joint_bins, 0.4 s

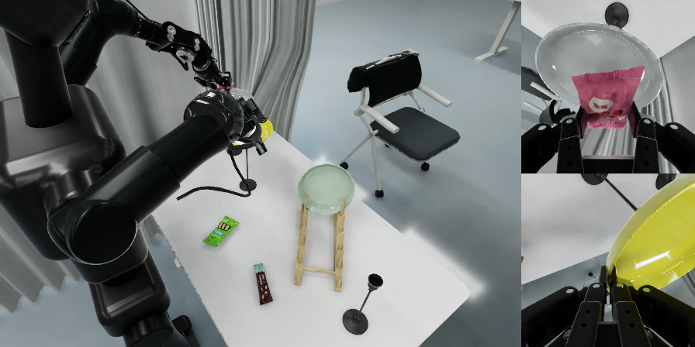R joints 109 9 -32 58 8 3 -25, 492 81 269, 51 33 -79, 3 91 41, 5. L joints -118 32 67 -66 -12 -17 20, 530 395 305, 49 21 -84, -61 77 -17, 49. Camera 41 -600 901, 41 61 -68, 83 -56 0

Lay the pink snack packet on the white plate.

126 127 132 128 124 128 126 0 141 121 125 148 132 118 121 134
